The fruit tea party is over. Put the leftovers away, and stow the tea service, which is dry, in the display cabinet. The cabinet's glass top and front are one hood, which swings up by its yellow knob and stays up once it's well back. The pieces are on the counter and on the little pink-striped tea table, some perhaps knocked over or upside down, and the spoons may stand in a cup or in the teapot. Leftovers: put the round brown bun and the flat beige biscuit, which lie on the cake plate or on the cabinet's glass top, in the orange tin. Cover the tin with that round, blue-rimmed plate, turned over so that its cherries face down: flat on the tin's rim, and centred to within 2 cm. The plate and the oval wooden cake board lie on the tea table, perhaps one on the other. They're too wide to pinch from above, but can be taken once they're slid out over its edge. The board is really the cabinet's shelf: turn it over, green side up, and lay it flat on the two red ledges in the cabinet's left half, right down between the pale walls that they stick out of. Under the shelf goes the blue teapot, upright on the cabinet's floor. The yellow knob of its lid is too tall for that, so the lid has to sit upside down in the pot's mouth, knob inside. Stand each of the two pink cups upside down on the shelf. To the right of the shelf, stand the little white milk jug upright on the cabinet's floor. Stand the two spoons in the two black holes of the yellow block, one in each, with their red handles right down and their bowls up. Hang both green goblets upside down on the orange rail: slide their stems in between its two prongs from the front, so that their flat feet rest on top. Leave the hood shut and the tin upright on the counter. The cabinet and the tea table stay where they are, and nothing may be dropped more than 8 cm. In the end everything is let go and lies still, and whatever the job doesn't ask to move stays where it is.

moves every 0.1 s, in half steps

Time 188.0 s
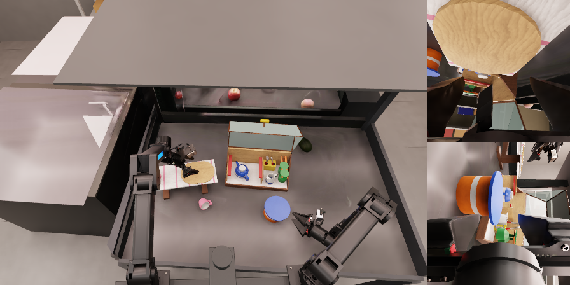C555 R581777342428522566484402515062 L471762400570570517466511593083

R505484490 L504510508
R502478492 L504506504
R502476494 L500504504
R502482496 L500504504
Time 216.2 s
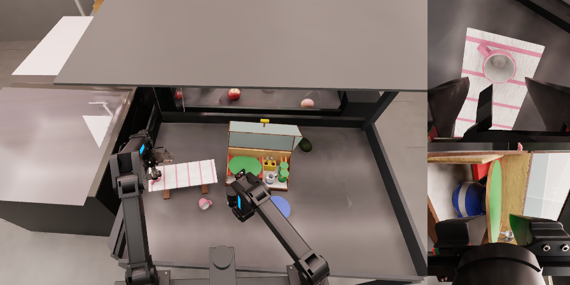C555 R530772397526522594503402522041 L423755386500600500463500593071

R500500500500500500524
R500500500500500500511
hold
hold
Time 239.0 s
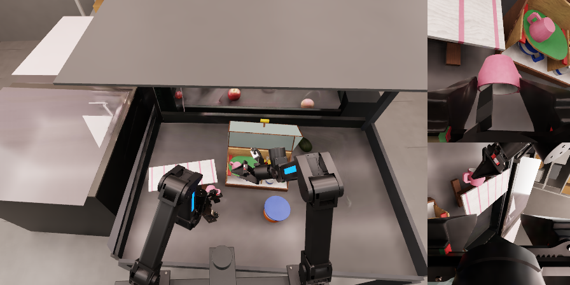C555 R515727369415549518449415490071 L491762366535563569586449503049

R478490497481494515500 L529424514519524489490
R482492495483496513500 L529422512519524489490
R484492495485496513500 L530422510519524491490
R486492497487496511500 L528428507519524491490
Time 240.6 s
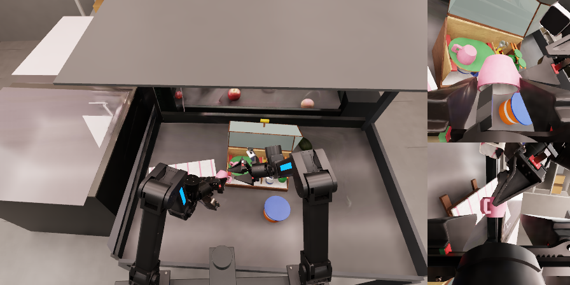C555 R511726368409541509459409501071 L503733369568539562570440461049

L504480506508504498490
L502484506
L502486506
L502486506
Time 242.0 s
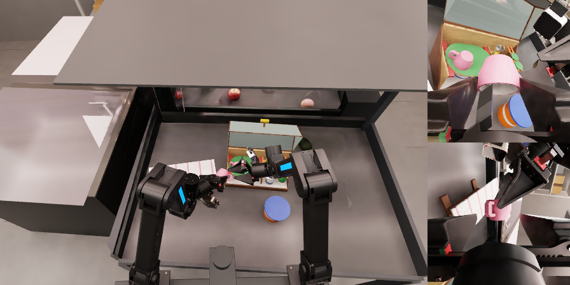C555 R510726368409541509459409501071 L504731370569537562569441458049

R486506501
R474512503504500500500
R470518504506502500500
R480514505
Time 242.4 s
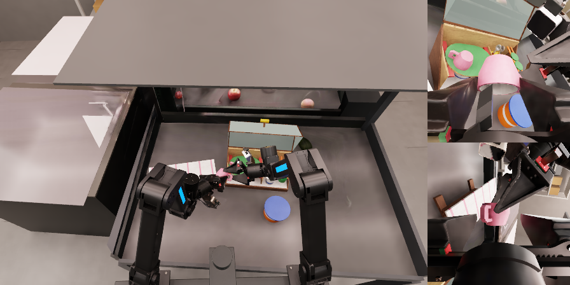C555 R506727369409540509460408499071 L504731370569537562569441458049

R484514503
R484516503
R484518501502502498500
R486514503
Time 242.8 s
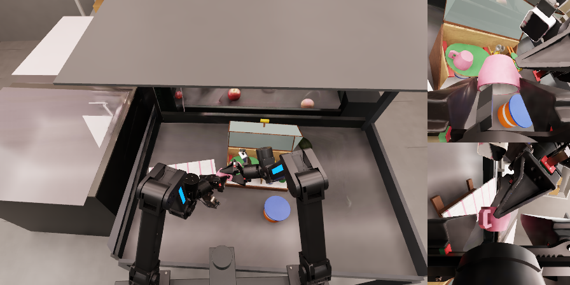C555 R502728369408539509460408498071 L504731370569537562569441458049

R488512505
R488514503
R486512505
R490510505
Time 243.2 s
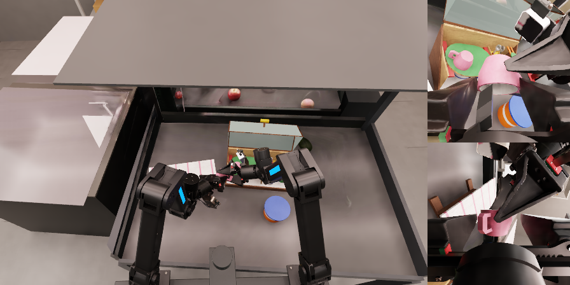C555 R500729369409539509460408498071 L504731370569537562569441458049

R496508506
R500506504
R502506504
R502506504
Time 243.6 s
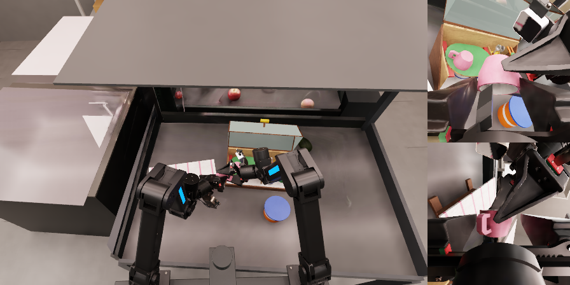C555 R499730369409539510460408498071 L504731370569537562569441458049

R502506504502502498465
R500506502502502500465
R500504500500500500478
R500500498500500500488
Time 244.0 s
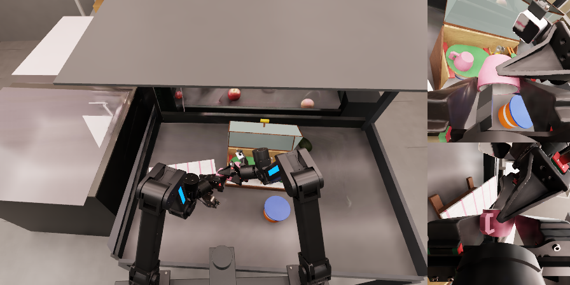C555 R499730370409540511460408498050 L503730370569537563570442458049

R500500498500500500488
R500500498500500500488
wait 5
L500500500498500498514
L500500500498500498514
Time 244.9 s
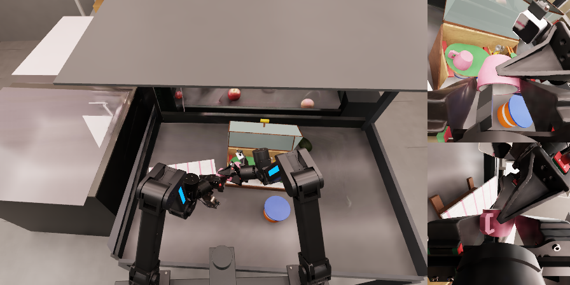C555 R500730369409540511460408498050 L504730370569537562569441458056

L500502500500500500511
hold
hold
hold
hold
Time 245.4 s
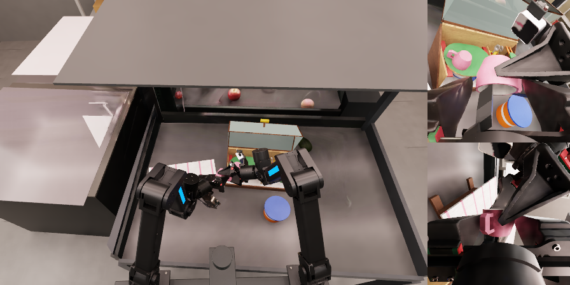C555 R499730369409540511460408498050 L504730370569537562569441458062

L492498498
L486494491
R510506509506500496490 L477488481
R517514517514500493490 L471482474
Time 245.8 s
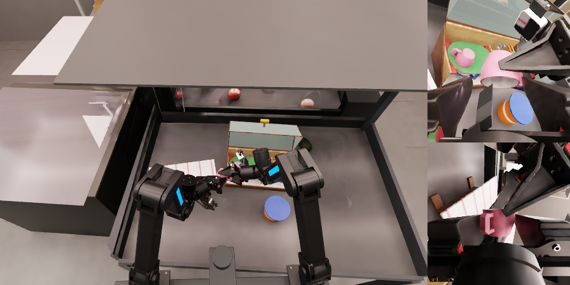C555 R500731370409540512459409495050 L501730367568537563570441459062

R532528530525502487490 L461476474
R540538536533502484490 L455472476
R548542541537502482490 L445468483
R548540545539500482490 L436468491498502502500
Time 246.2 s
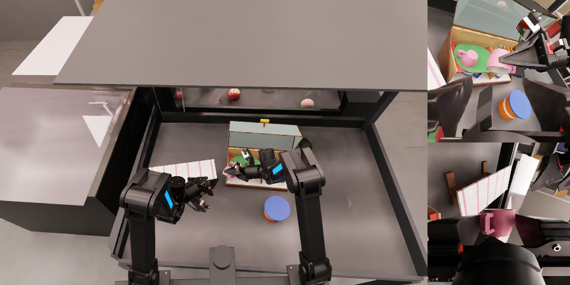C555 R508737377414546521450416479050 L491724364569536563569441458062

R530524532527500487490 L458482494
R532526532527500487490 L468488490
R538532538533498486490 L469488486
R532526530525500487490 L474486493
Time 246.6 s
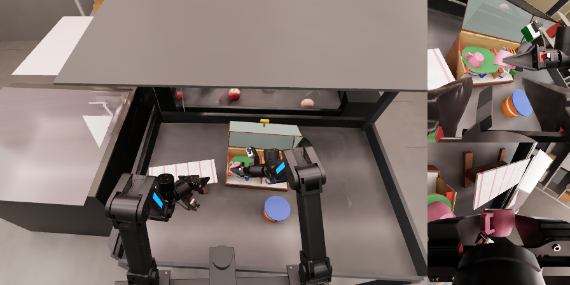C555 R515742383418548530444425465050 L484720364568537563570442459062

R536526532527502487490 L484494493
R540530540533500486490 L489496489
R532526530525500489490 L492494492
R534526532527500487490 L496498496
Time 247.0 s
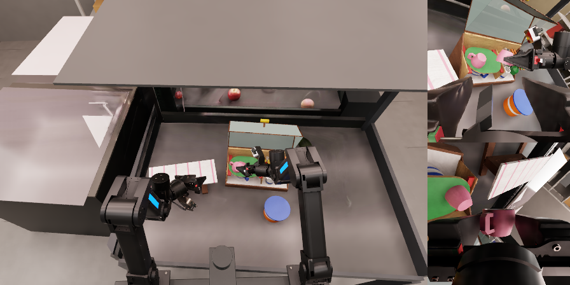C555 R522747388421549538438437453050 L481719363568537563570441459062

R536530538533500484490 L500500496
R546540542539502480490 L500500496
R550540543541502480490 L500500496
R542536540541500480490 L500500496
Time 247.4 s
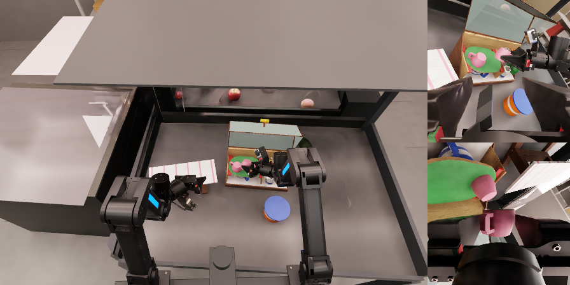C555 R530754396427547550432456441050 L481719363569537563570441459062

R536532534539500482490
R523522523527500487490
R517520517525500489490
R513518517525500489490
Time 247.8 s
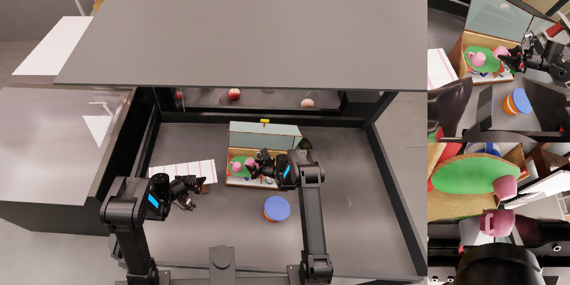C555 R534758400431543558429474434050 L481719363569537562569441459062

R515520515523502489490
R511514511516502493490
R508512508516500493490
R506514506516500493490
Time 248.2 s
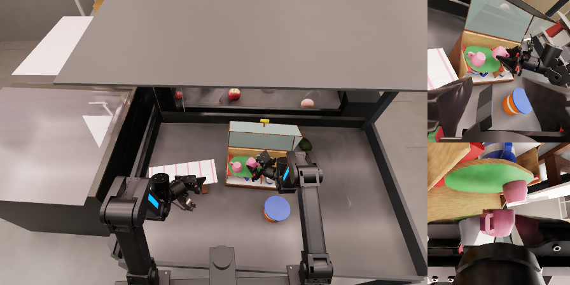C555 R536761402433539563428486432050 L481719363569537562569441459062

R508516504516502493490
R508516504514502493490
R504514506516502493490
R502512504516500493490
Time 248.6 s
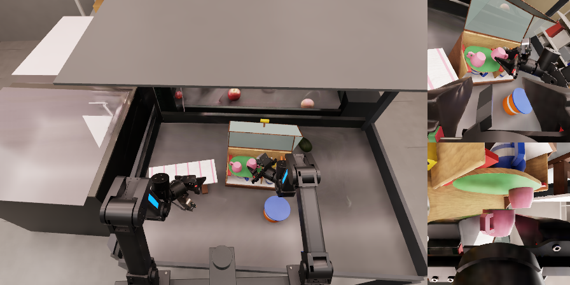C555 R537763403435536567427497431050 L481719363569537562569441459062

R500510500510500497490
R498504500
hold
R498504500
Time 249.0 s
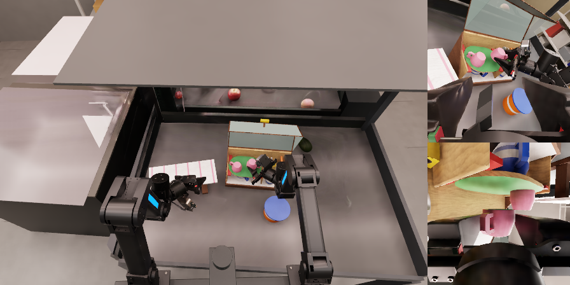C555 R537764403435534568428500431050 L481719363569537562569441459062

R498504500
R498506498
R498506498
hold
hold
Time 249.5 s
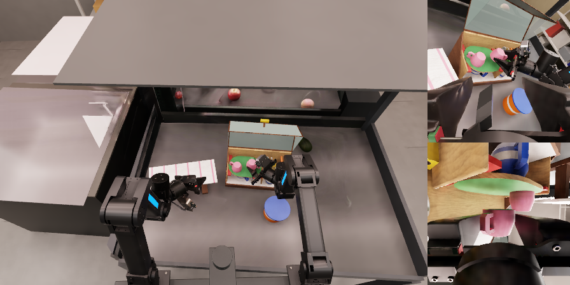C555 R537764403435534568428500431050 L481719363569537562569441459062

hold
R502506500
R502514498
R502520498500500498490
R504522498502502498490
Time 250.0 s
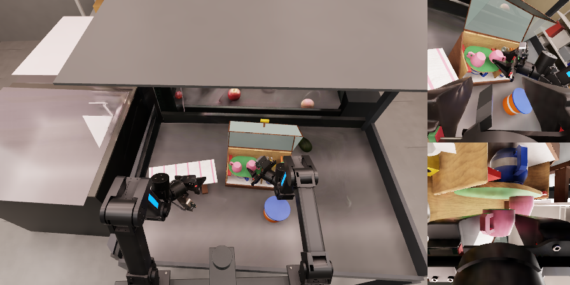C555 R537767403436535568427500431050 L481719363569537562569441459062

R504520500
R504516500504500498490
R504512502
R502512500
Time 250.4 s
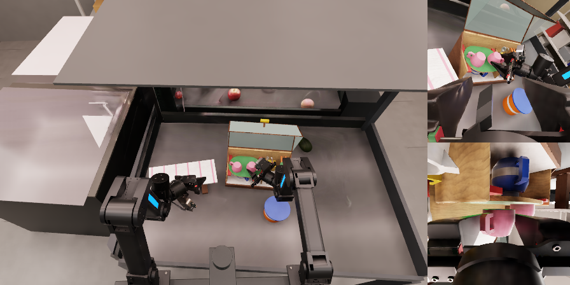C555 R538770403436534569427502432050 L481719363569537562569441459062

R502514500
R502514500
R500508500
hold
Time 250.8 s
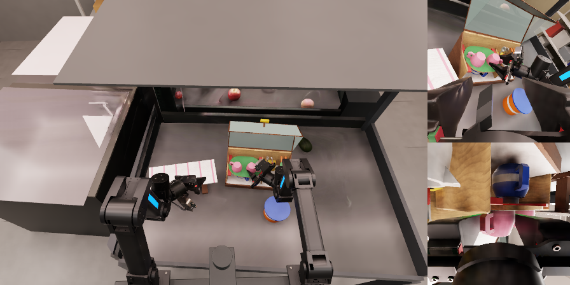C555 R538772403436534569427502432050 L481719363569537562569441459062

hold
hold
R500500498500500498514
R500502498500500498513
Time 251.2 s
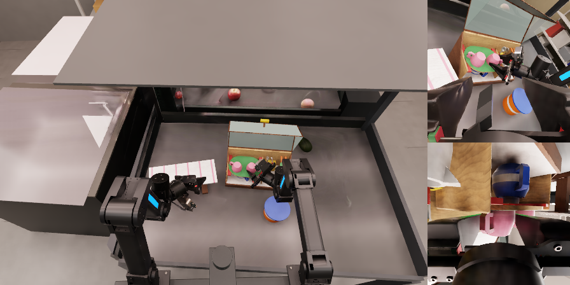C555 R538772403436534569427502432056 L481719363569537562569441459062

R502502500500500500509
hold
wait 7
R500492498
R500486496
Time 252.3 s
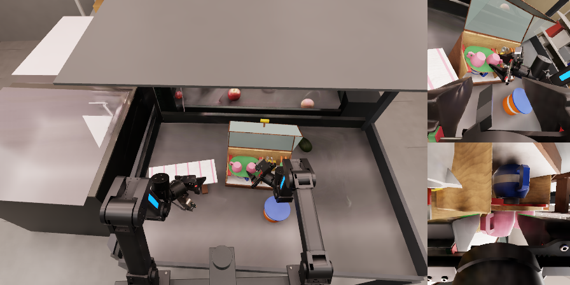C555 R538772402436534569427502432060 L481719363569537562569441459062

R502472494
R504460496
R506450494498502500500
R506444492496506500500
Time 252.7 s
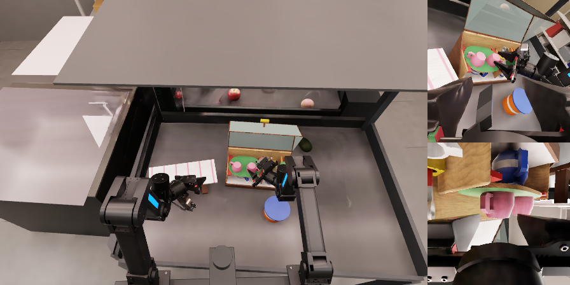C555 R539765401437535569427502432060 L481719363569537562569441459062

R506440494488514499500
R508440496482524499500
R510426499478530499500
R514416497476530499500
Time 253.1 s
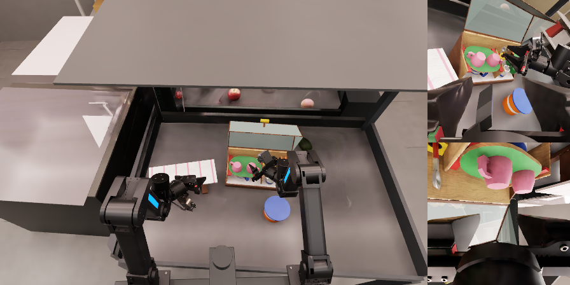C555 R540751400446542573418497442060 L481719363569537562569441459062

R518404499478530499500
R518404499478530497500
R518400499478530497500
R520398501478532497500
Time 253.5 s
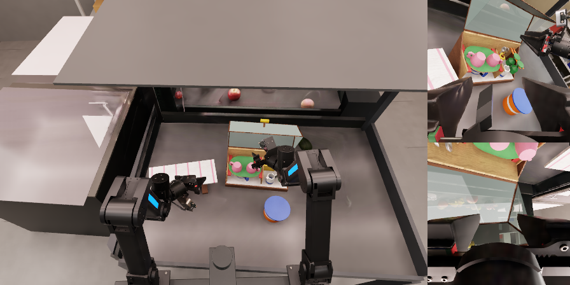C555 R543729401460551576410493457060 L481719363569537562569441459062

R522398507476534497500
R523400511476534495500
R525400525478536493500
R526408535478540493500
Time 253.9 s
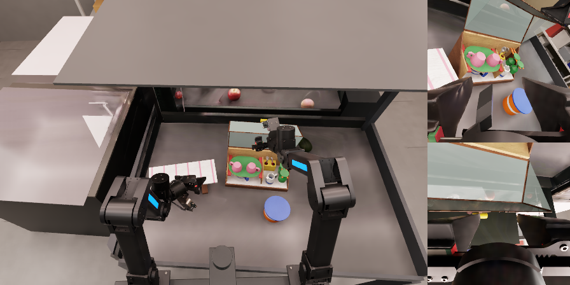C555 R546709406477560576403492478060 L481719363569537562569441459062

R523442549478540491500
R521472553480538491500
R516498533484526493500
R513516527488520495500
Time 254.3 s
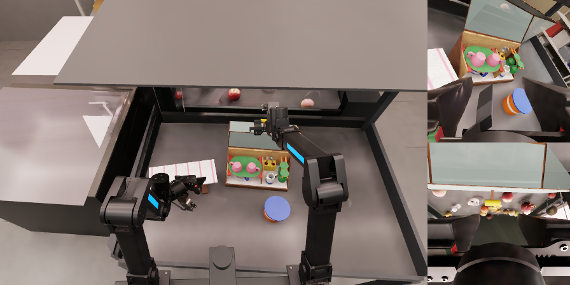C555 R549703415494568573400495497060 L481719363569537562569441459062

R508516532494518496500
R504516534496516494500
R505508522498512496500
R505506518500508496500
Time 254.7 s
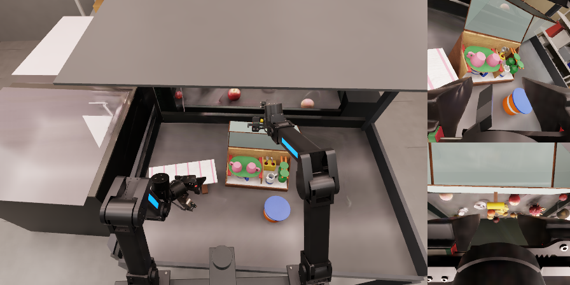C555 R549707421501571571400498504060 L481719363569537562569441459062

R505506516500508498500
R503506516500508498500
R501504512500506498500
R501504512500506498500
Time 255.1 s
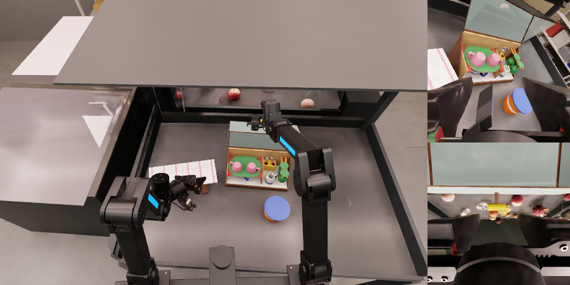C555 R550709423503571570400499506060 L481719363569537562569441459062

R503504512500506498500
R503506514500506496500
R503502510500506496500
R502500506
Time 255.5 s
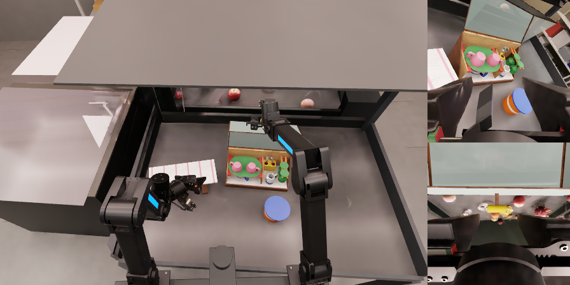C555 R550711425505571570400500508060 L481719363569537562569441459062

R502496502
R502494502
R502494502
R502494502
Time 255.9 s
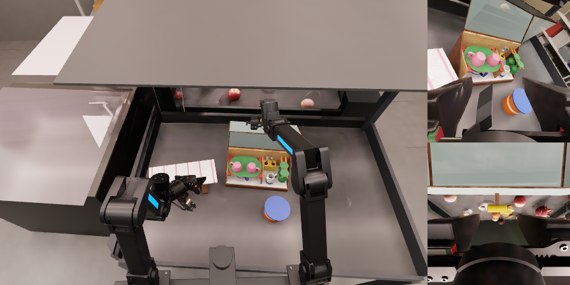C555 R550710425506571570400500509060 L481719363569537562569441459062

R502496502
hold
hold
hold
R504504506
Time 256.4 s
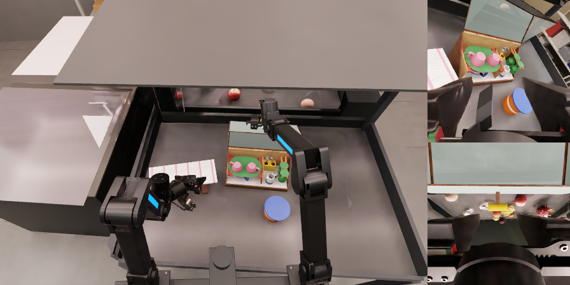C555 R550710425507571570400500509060 L481719363569537562569441459062

R505510510
R507520518
R509524524
R507528528
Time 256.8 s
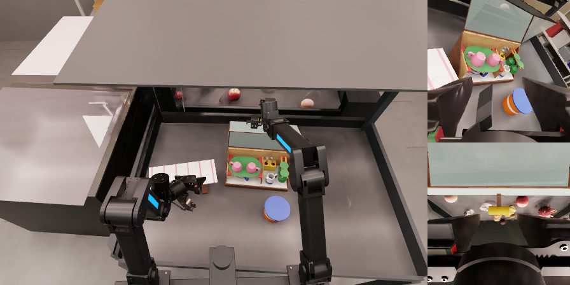C555 R551714429508571570401501511060 L481719363569537562569441459062

R504528530
R501524524
R501518518
R499510510
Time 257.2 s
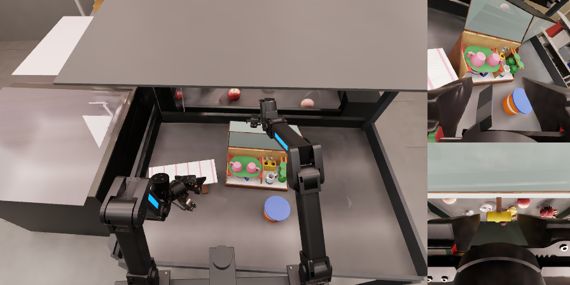C555 R552718433508571570401500511060 L481719363569537562569441459062

R500506504
hold
hold
R500502502500498502465
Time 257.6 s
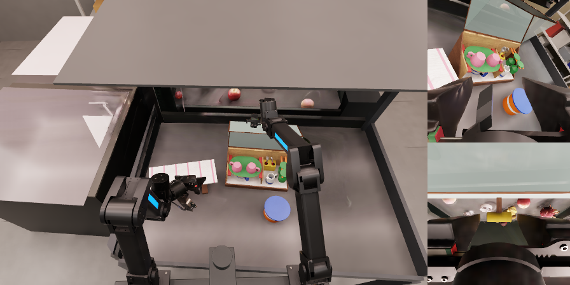C555 R552718434508571570401500511054 L481719363569537562569441459062

R500502502500498502465
R500502500500498500478
R500500500500500500489
R500500500500500500489
R500500500500500500489
R496500492
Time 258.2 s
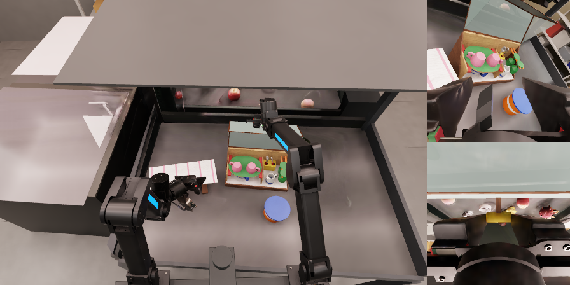C555 R551718434507571570401500510038 L481719363569537562569441459062

R491498483
R490496469
R490496459
R491498441
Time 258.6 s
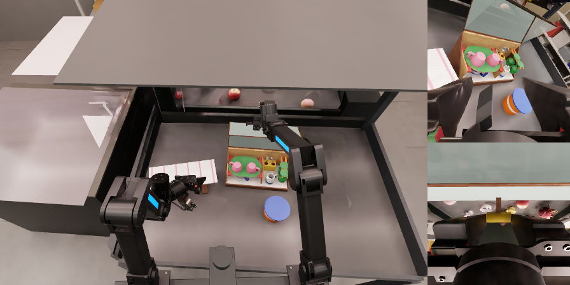C555 R551717428507570571401500510038 L481719363569537562569441459062

R490500427
R490508419
R488514421
R489514437
